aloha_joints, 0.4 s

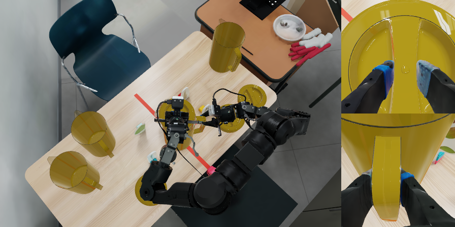R joints -21 46 -12 116 30 24 -13, 245 -81 213, 58 70 -42, 77 -64 0, 8. L joints -57 -33 55 115 -58 19 75, 311 -11 309, 45 -48 -75, -74 -67 -1, 20. Camera 24 312 1415, 26 -26 -93, -71 -71 0
[-0.986, -0.574, 0.963, 2.012, -1.010, 0.331, 1.315, 0.22, -0.369, 0.794, -0.201, 2.023, 0.532, 0.412, -0.223, 0.08]

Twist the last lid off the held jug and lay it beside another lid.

[-0.987, -0.572, 0.958, 2.012, -1.026, 0.315, 1.305, 0.00, -0.369, 0.795, -0.200, 2.023, 0.534, 0.412, -0.223, 0.00]
